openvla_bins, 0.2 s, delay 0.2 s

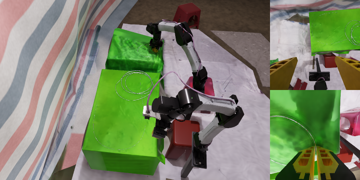R 165 -313 1720, 0 61 79, 94 26 -20, 3. L 94 157 998, -44 47 77, 15 -80 58, 94. Camera 1192, 0 -61 -80

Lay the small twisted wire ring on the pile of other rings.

128 118 114 128 128 128 0 128 128 128 128 128 128 255
